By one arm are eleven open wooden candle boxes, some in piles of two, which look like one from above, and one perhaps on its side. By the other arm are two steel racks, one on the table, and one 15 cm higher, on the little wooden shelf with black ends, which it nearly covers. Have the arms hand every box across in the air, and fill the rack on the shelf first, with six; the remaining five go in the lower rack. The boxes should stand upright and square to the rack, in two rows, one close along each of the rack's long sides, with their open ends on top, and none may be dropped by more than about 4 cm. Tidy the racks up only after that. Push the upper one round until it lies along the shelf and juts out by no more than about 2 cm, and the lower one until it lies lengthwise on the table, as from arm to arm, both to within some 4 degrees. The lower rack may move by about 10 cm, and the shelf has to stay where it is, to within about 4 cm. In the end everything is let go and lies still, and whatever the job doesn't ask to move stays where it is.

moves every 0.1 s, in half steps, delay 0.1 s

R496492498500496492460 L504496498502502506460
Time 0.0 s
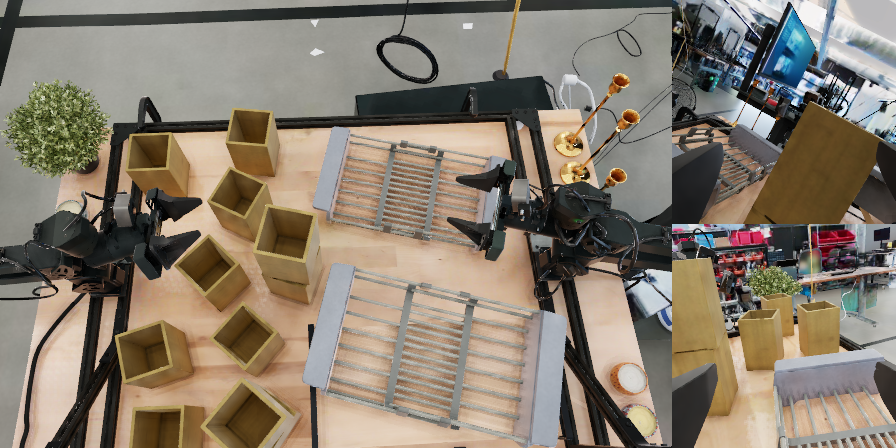C568 R551705345404505527527509596080 L444696333595482526516455412080

R492486496503492486460 L510492499503504510460
R483466487506480468460 L526482495511510527463
R475454483507472450478 L538476494518514541482
R471442480507464444490 L552466493521522551493
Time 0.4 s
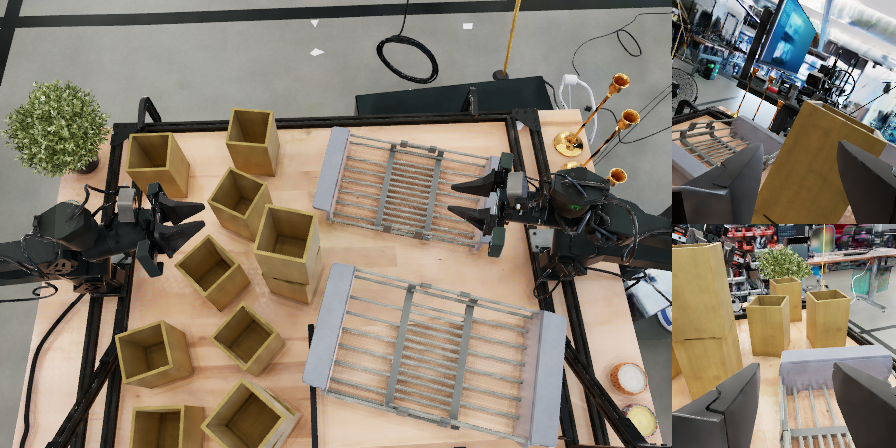C568 R549700343404520519520504598032 L447693332597493521517460410035

R469444482505462442500 L560464495523526557500
R471446484505462444500 L564462501525530559500
R473446483505462448500 L566462501525536557500
R477454487505464452500 L564468505521538553500
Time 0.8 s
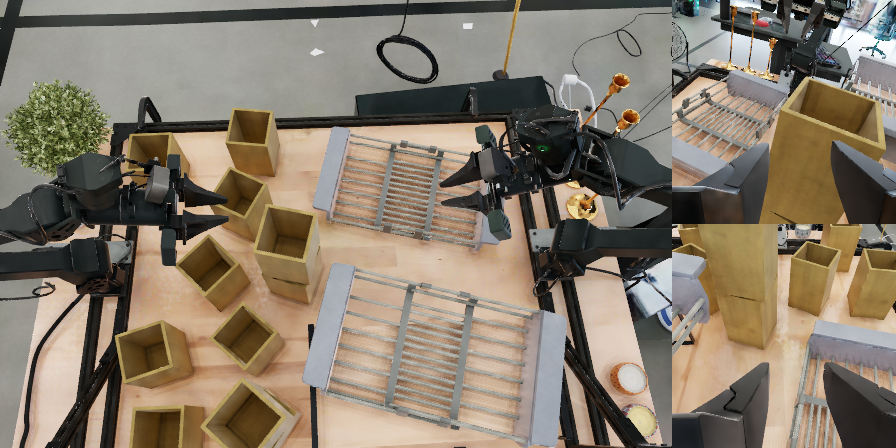C568 R542690340418557496494498600027 L459685332596529505511483402031

R481456487502466458500 L562474505519538551500
R486470491502476470500 L556482509520536547500
R492480496501486482500 L552486509518536541500
R496492498500494492500 L538496506513528529500
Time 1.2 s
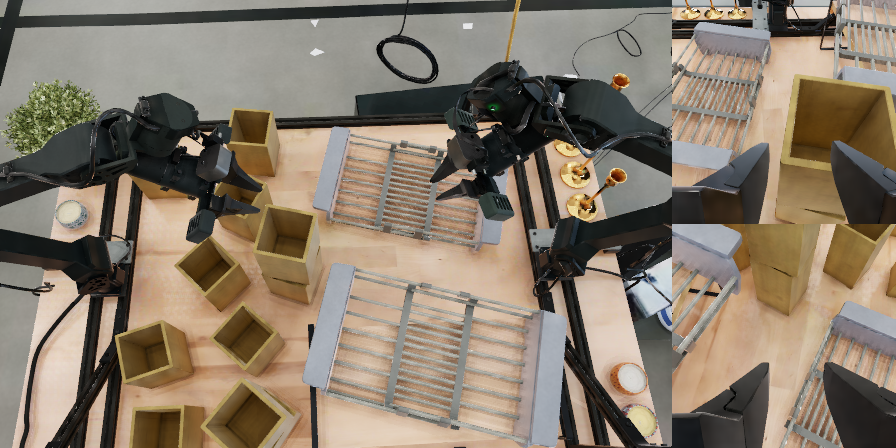C568 R539682338437576483474501597027 L472682333578562489489496401031

L524500503509518518500
L512502503504508508500
L504502500
hold
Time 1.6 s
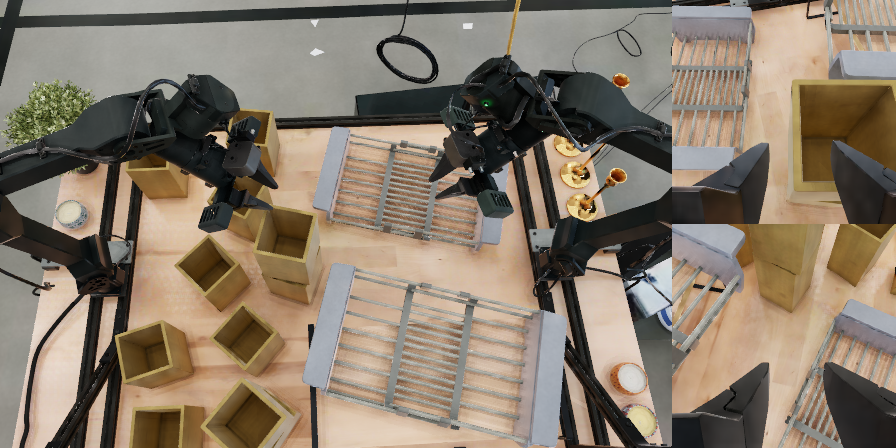C568 R539682338439577482473501596027 L476682334569571484478499402031

hold
hold
L512518495
L524534493
L539550490
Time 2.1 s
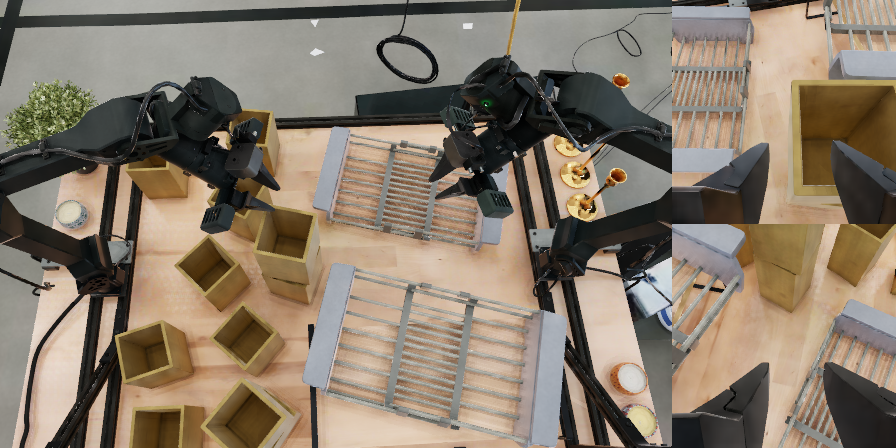C568 R539682338439577482473501596027 L477684334569571484478499402031

L547556488500498500500
L536542492500498500488
L522524495500498500488
L508510500500500500474
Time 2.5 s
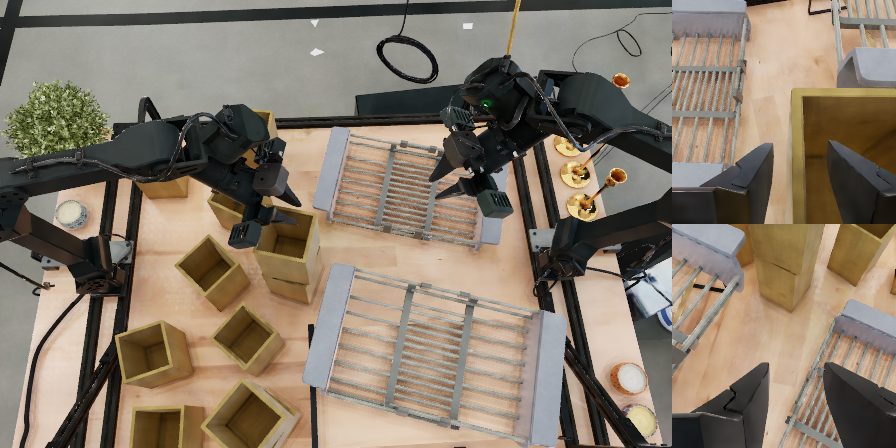C568 R539682338439577482473501596027 L485693332569571484479499402023

L504506500502500500480
L502502500500500502492
L500504500500500502495
L500486500500500500495
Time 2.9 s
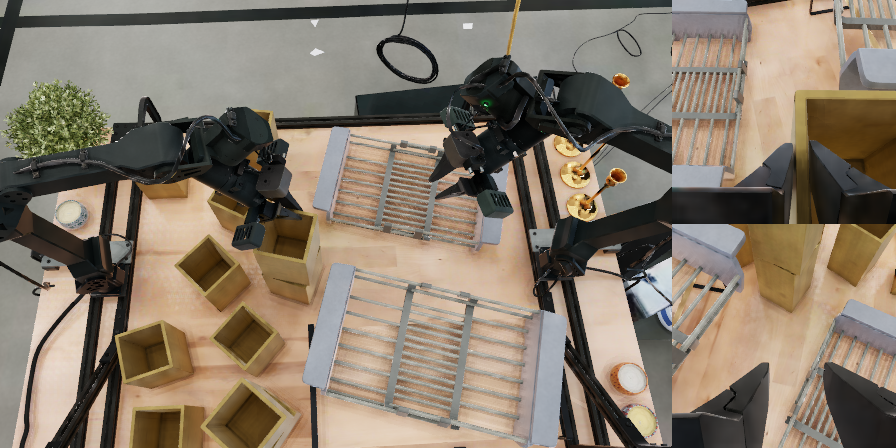C568 R539682338439577482473501596027 L486694332569571485479500402006

L498472500500500500495
L511456517502494500495
L524450531504488500495
L555466553504474502495
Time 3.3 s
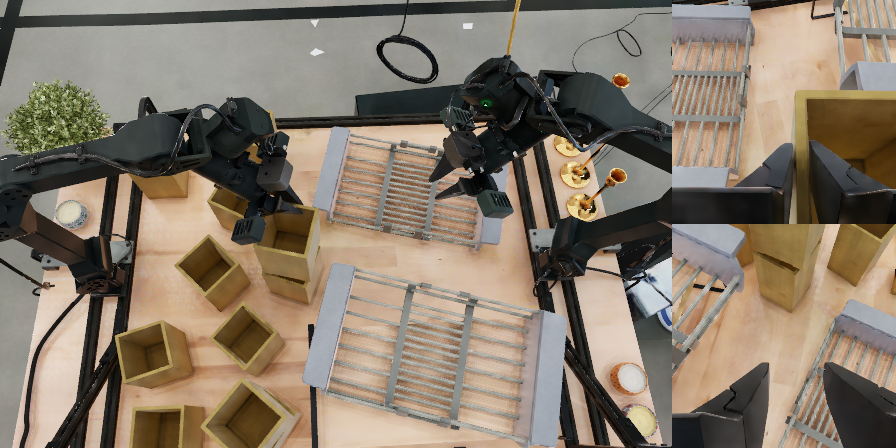C568 R539682338439577482473501596027 L487688333569571487481500402006

L581484564502464500495
L601502565500460500495
L607510556498460498495
L604514545498464496495
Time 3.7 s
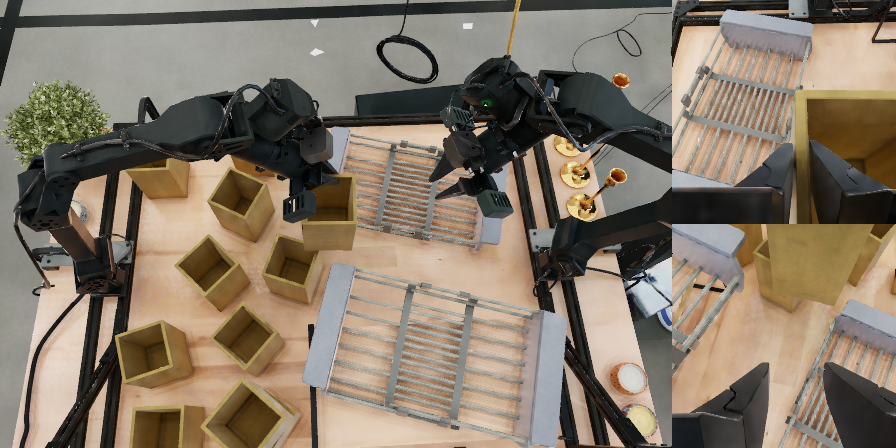C568 R539682338439577482473501596027 L503687346569572504505502400006

L596516541498464494495
L569510528498476496495
L543506516498484496495
L520500507498492498495
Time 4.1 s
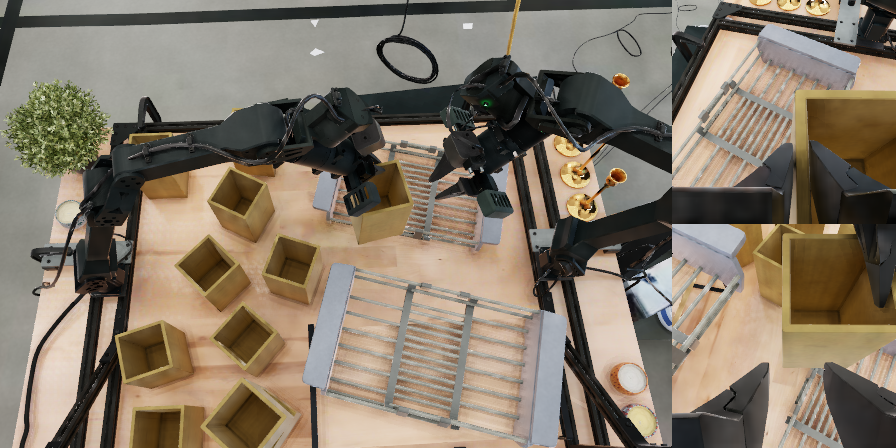C568 R539682338439577482473501596027 L520691352568571518525500403006

L506498502
L500496502
hold
L500494500
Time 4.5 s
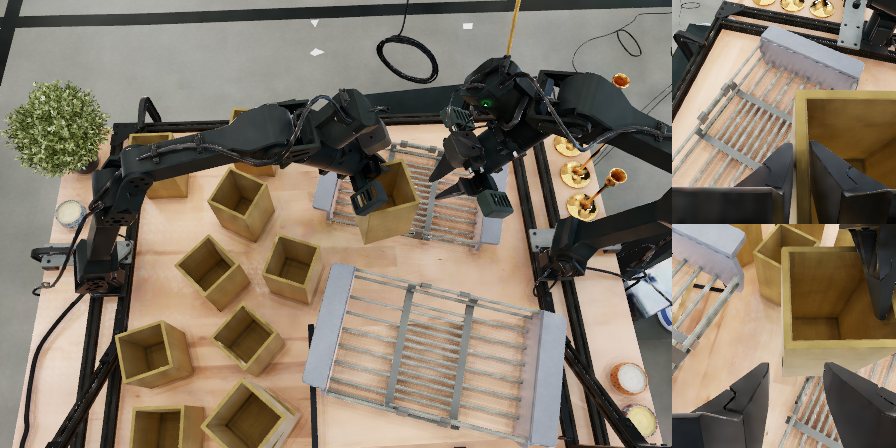C568 R539682338439577482473501596026 L522692353567571519527499404006

L500496500
L500494500
hold
hold
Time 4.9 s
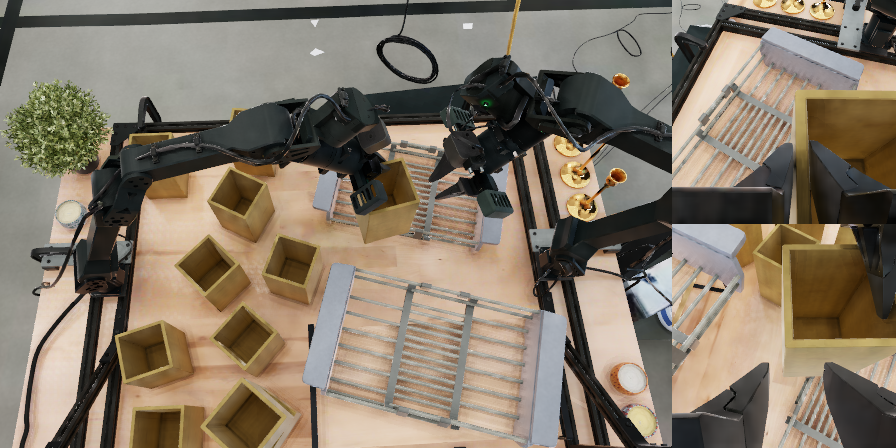C568 R539682338439577482473501596026 L522691353568571519527499404006

hold
hold
R488504495
R476508493
R451520483
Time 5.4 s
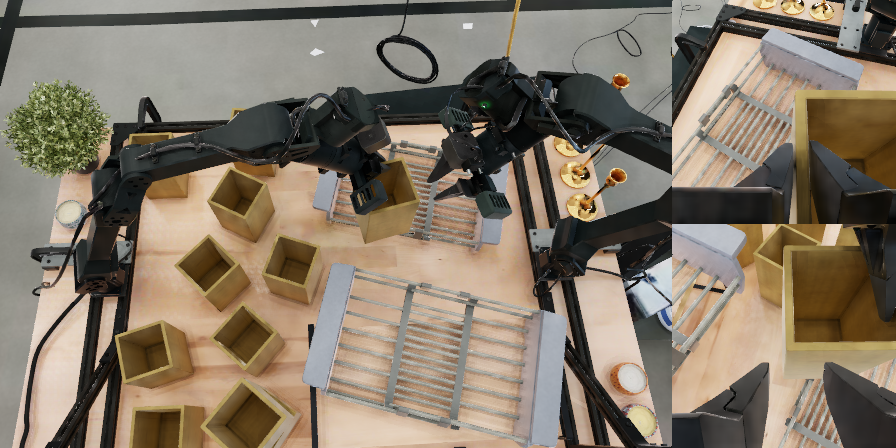C568 R537682337439577482472501596026 L522691353568571519527499404006

R429528476502502500500
R431536476
R443538483
R466526490500500500493
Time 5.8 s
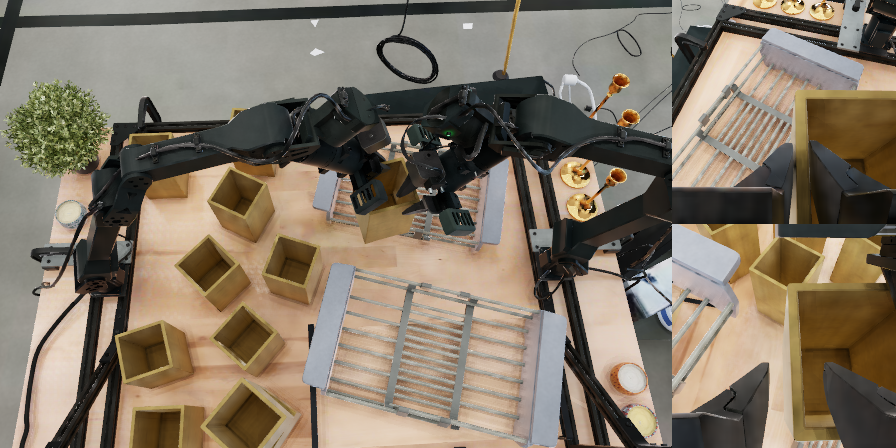C568 R525688333439578483473500596026 L522691353568571519527499404006

R482518495500500500493
R494508498500500500476
R496506500500500500480
R498502500500500500491
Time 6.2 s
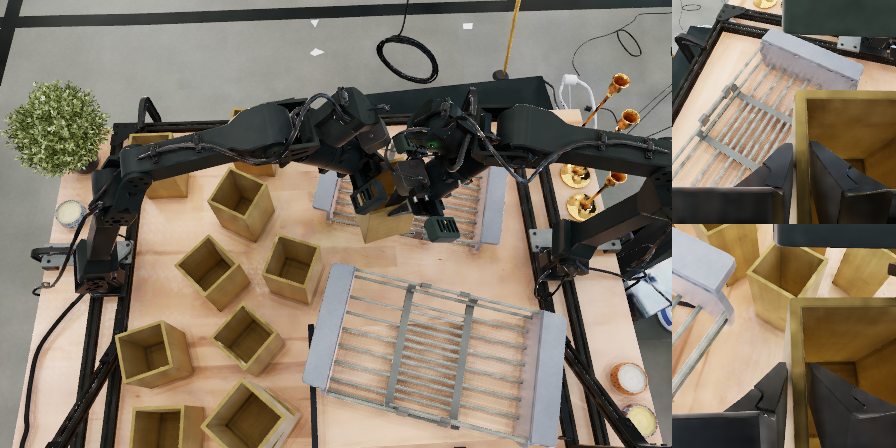C568 R521691332439578483473500596008 L522691353568571519527499404006

R500500500500500500495
R500500500500500500495
R500500500500500500495
L500500498500500500525
L500500500500500500525
L486488497500500500519
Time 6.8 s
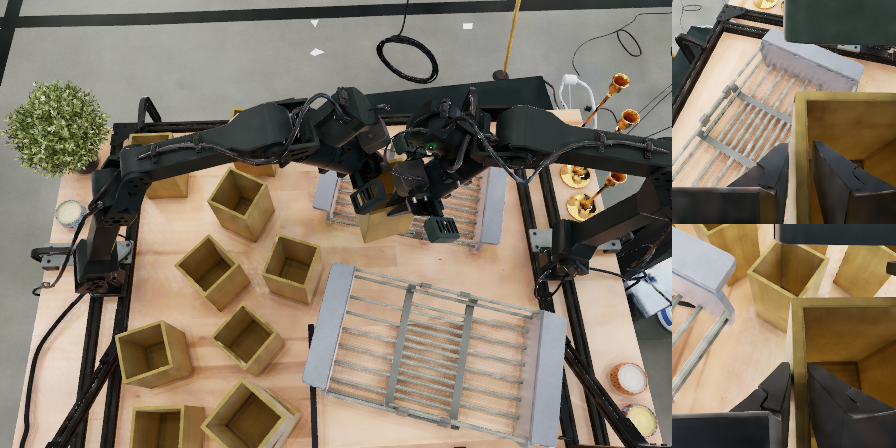C568 R521692332440578483473500596006 L522691353568571519528499404019

L472480493
L437466481
L407460471
R508494496 L404472451502508504500
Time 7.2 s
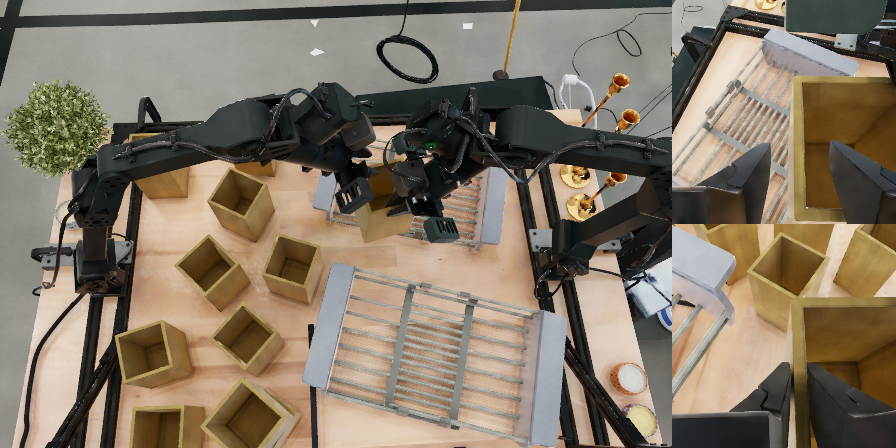C568 R521692332440578483473500596006 L513685351568571519527499404029

R516488493498496500495 L417486434502516506500
R543468480496486500495 L434500414502524508500
R564454469496480500495 L443500405501530510500
R575432450498468504495 L451502399501534510500
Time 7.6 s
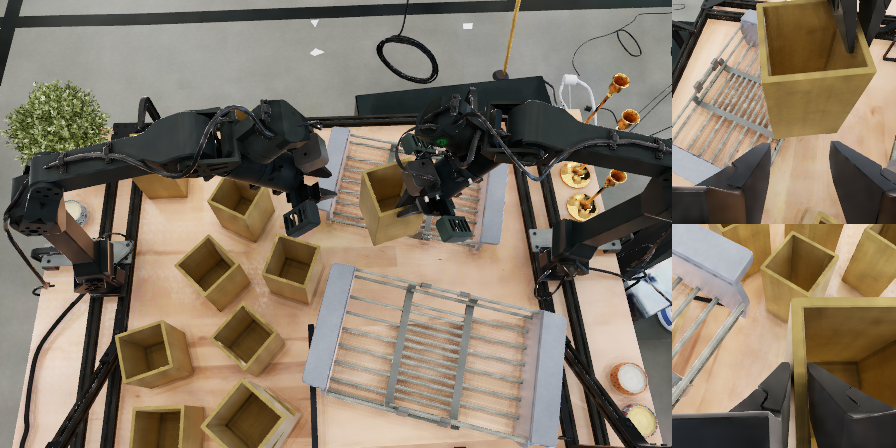C568 R527688330441578478468502595006 L498681337568572512516501401029

R575420438498462504495 L453502397502534508500
R572422420498456504495 L457504398502534508500
R569434407498454504495 L459506396502534508500
R564458393500452502495 L459504398502534508500
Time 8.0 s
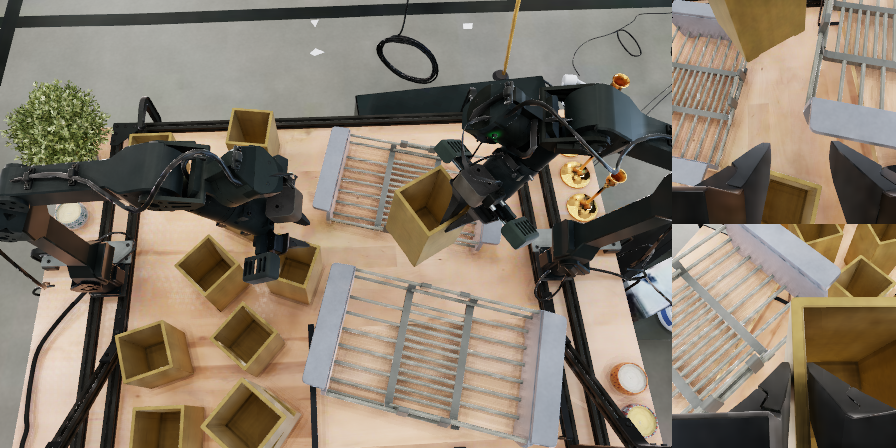C568 R541673316447576462444503583006 L488680316565576496492501400029

R562476385500454500495 L459504398502534508500
R560490381502456498495 L459504396502536508500
R558494383502456498495 L459504398502536506500
R558498383502456500495 L459504398502536506500
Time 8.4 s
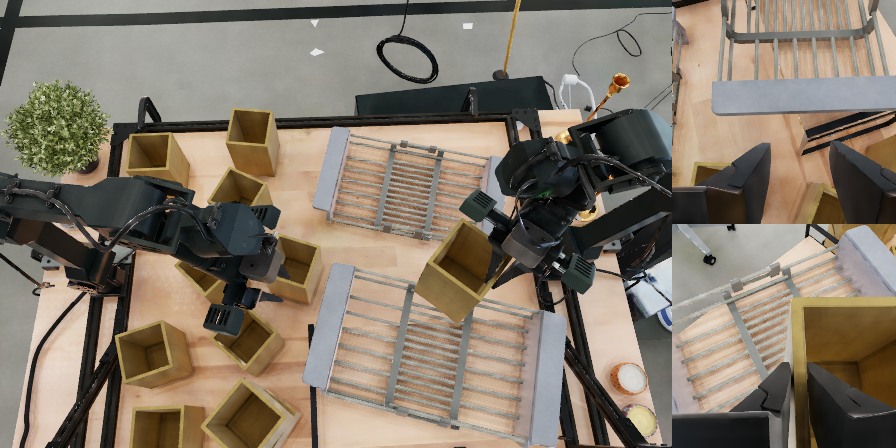C568 R554668293463577448420502560006 L480681295559579482469501405029

R558502381502456500495 L457504398502534506500
R556502387502460500495 L459504398502534506500
R554502395502464500495 L459506398502534506500
R538502426500474500495 L468504422502526504500
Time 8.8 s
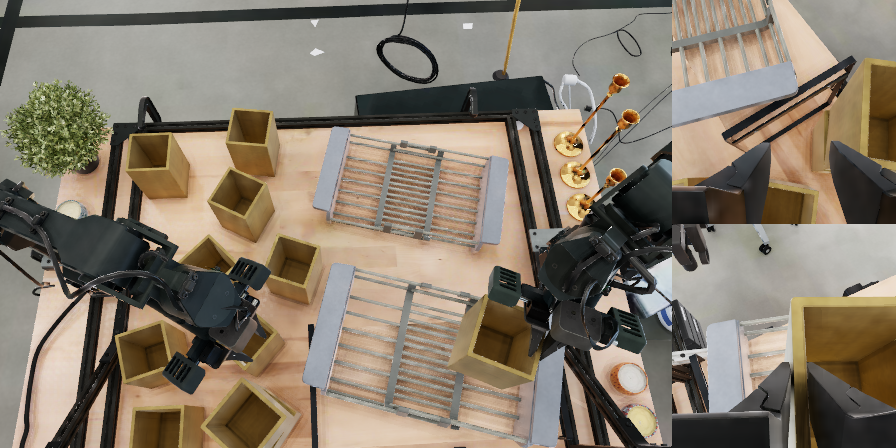C568 R565669270480578440406502534006 L472681274550581469447500415029

R523502451500482502495 L477504447502518504500
R507500478500492502495 L491504478500510502500
R504498492 L496504494
L500504502
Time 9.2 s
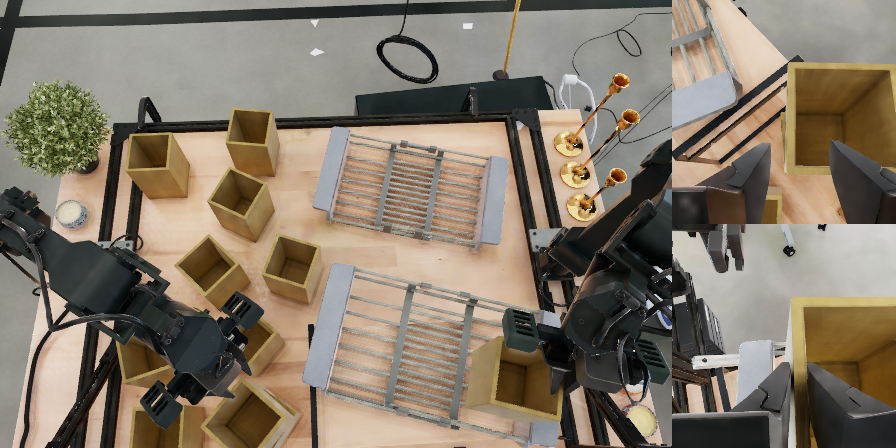C568 R570670261486578439403501524006 L468681265545582464438499422029

hold
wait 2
R500516498 L508520494
R500530494 L517540489500500502500
R499554486 L527558479
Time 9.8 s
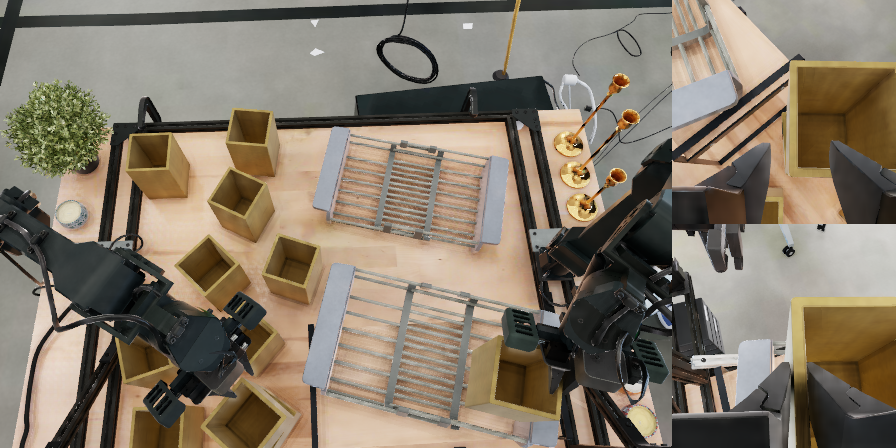C568 R570671261486578439403501524006 L469683264544582463437499422029

R499566478 L533566476500502502500
R499560480 L525548481500502502490
R499544486 L515530489500502500490
R498526494 L506512494500500500474
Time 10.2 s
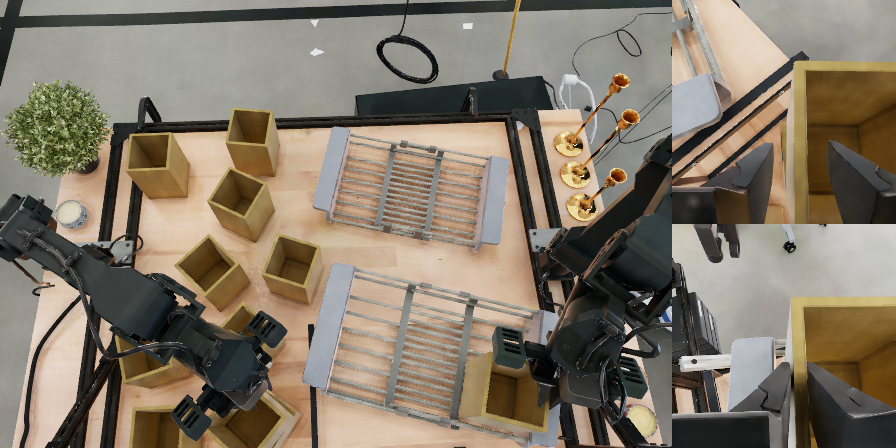C568 R570683257486578439403501524006 L474694260543582463437498422024

R498516496 L502506496500500500479
R500504498500500500521 L500500498500500500491
R500502500500500500521 L500500500500500500495
R503488512500500500516 L500482500500500500495
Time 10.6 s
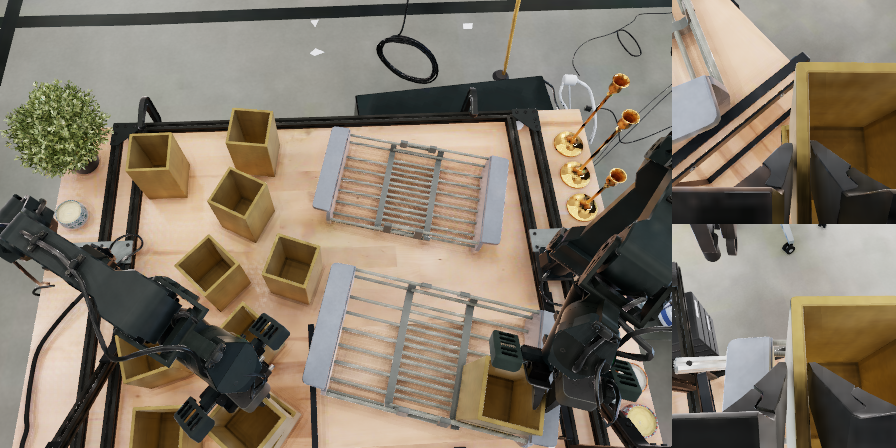C568 R569685257485577439403500524017 L474695260543582463437499423006

R505476522 L500464502500500500495
R502450540500504498500 L496442538500488502495
R499434552500506498500 L492436576502478504495
R466442574500522500500 L496448614504466504495
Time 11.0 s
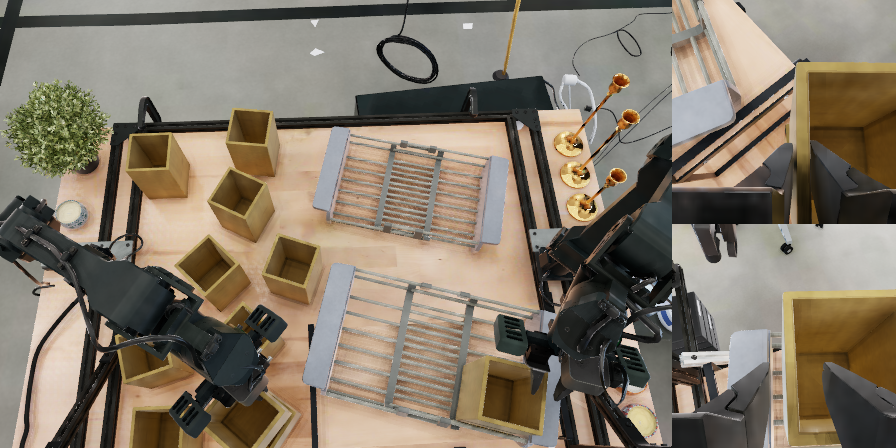C568 R570678263484577439403501526026 L474688264544583465440498420006

R435458589498534504500 L501462632504460502495
R411474597496544506500 L509476639504456502495
R405484597496548506500 L513480639506456500495
R401492597496548504500 L515482641506456500495
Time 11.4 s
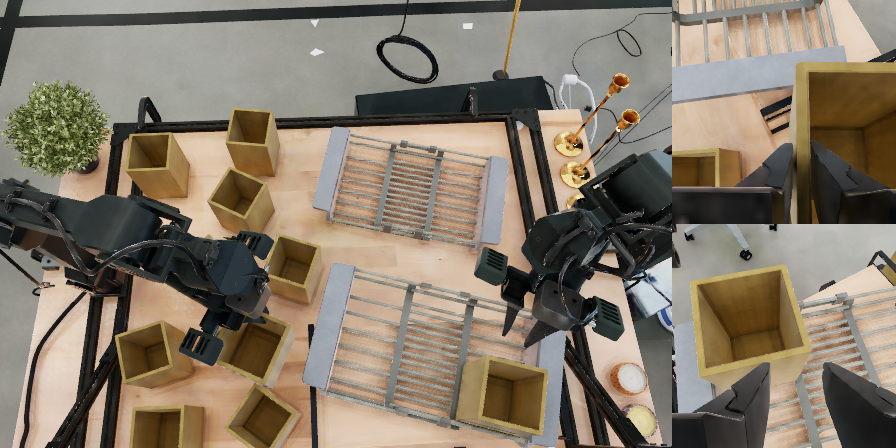C568 R556669280467575443413499549026 L475681290549585481465500406006

R401494595496548504500 L517484641506456498495
R399496597496548506500 L519486641504454498495
R401494597496546506500 L523486639504454496495
R399494597494546506500 L535490630502452494495
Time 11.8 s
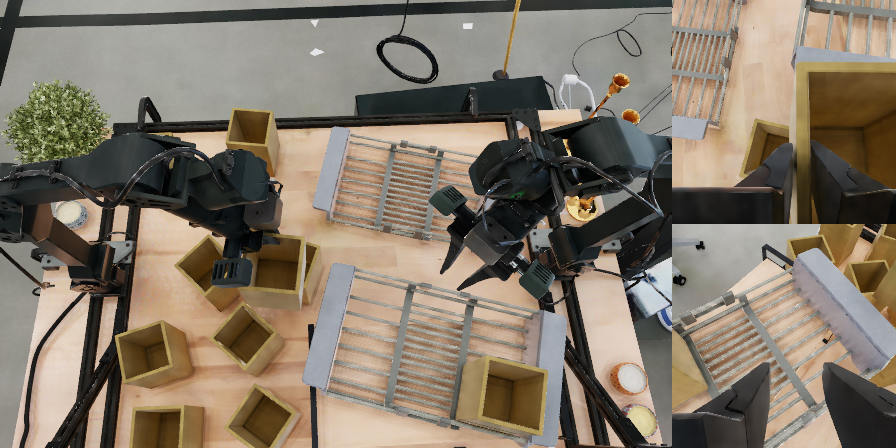C568 R536668300447572455434498575026 L479678319553585500495503400006

R401496597494546506500 L546492623498452492495
R405498593494544506500 L544496582494464492495
R409498589494542506500 L536496548492476492495
R435498565494530504500 L521496517496490494495
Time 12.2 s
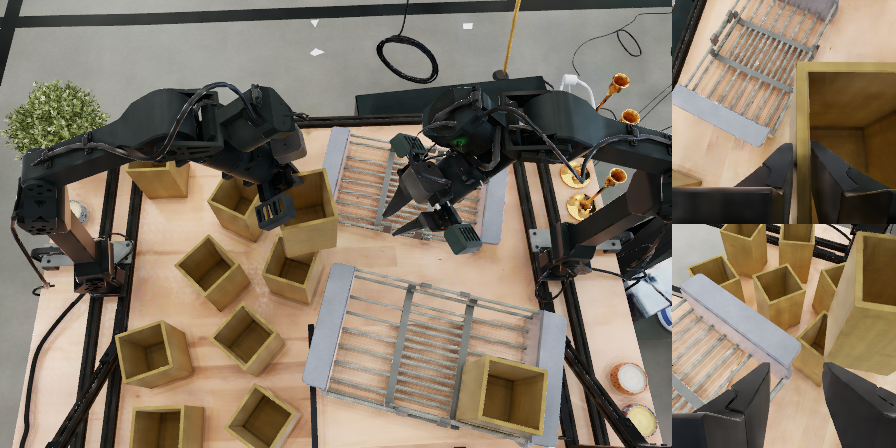C568 R517668319433568472461499592026 L487677340554583515524502403006

R458498544496520502500 L508498506
R481500519498508500500
R494502508
hold
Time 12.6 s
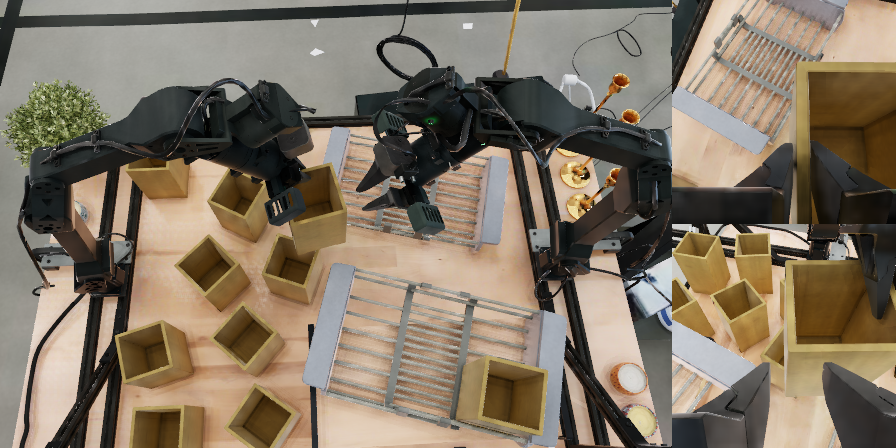C568 R509667327429567479472501596026 L489678342554582516527500404006

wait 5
R486504495
R472506491
R441514481502502502500
R417522476
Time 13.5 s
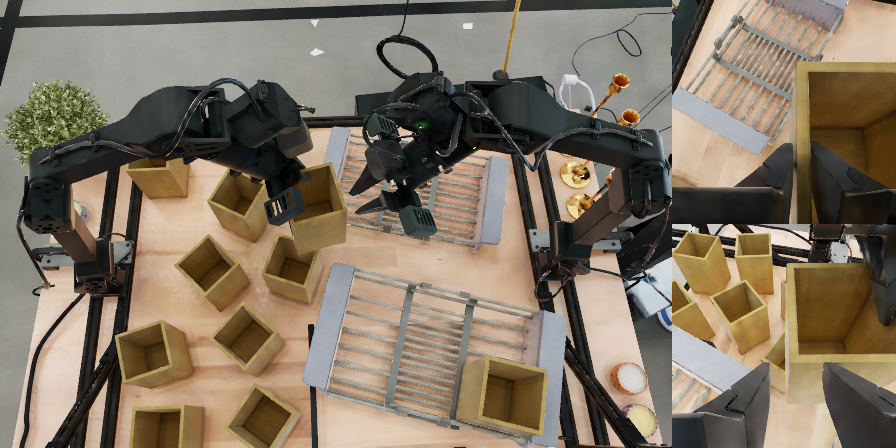C568 R505669325429567478472501596026 L489677342555582516527500404006

R419528478502504502500
R431528482
R457520488500502500494
R476516493500500500494
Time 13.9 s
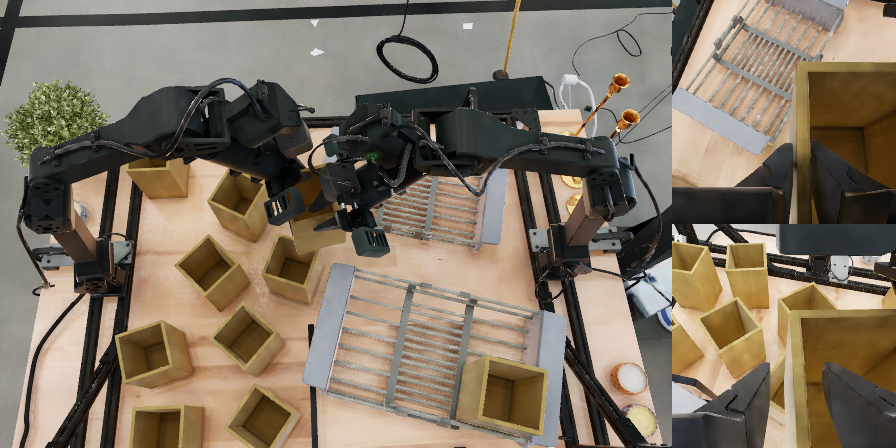C568 R491674321428567481474499596025 L489677342555582516527500404006

R490508497500500500476
R494502500500500500480
R498502500500500500491
R498500500500500500495
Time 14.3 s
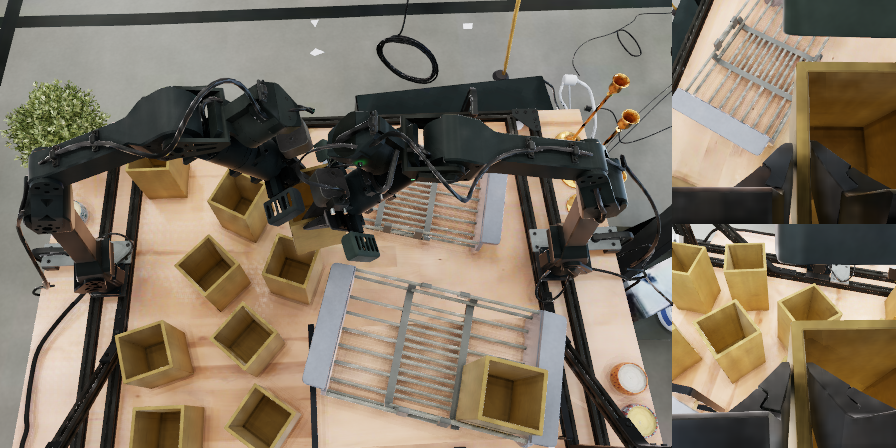C568 R488676321428567481473499596006 L489677341555582516527500404006

R500500502500500500495
R500500500500500500495
hold
hold
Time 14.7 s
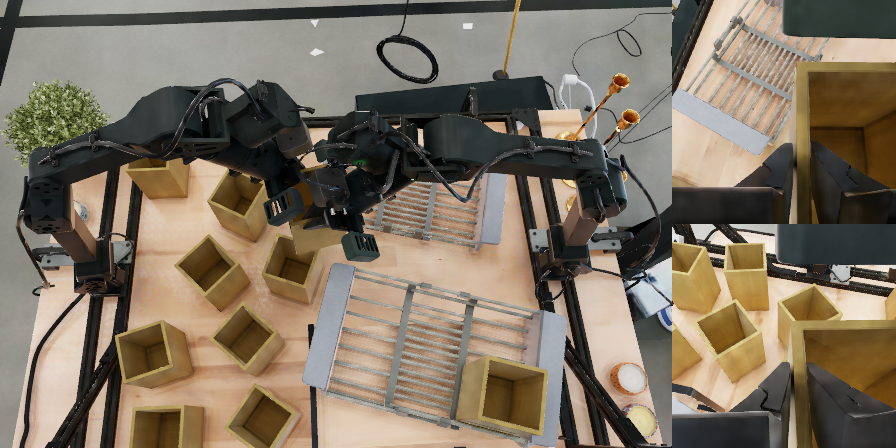C568 R488676321428567481473500596006 L489677341555582516527501404006

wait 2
L500498500500500500525
L500498500500500500525
L490488497498498500519
L480478493
R500496500 L453460486
